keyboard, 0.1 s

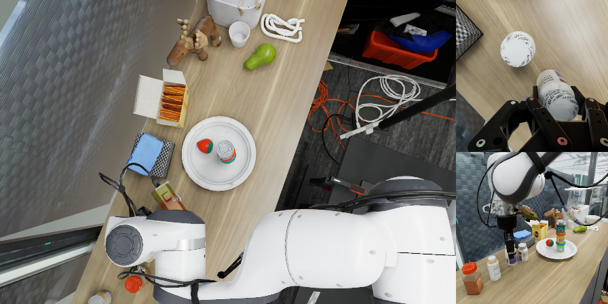R -186 958 -82, 0 100 -1, 58 -1 -81, 49. Camera 1040, -1 99 13, 100 1 0

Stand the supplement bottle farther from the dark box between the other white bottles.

> a1 f3 w1 x41
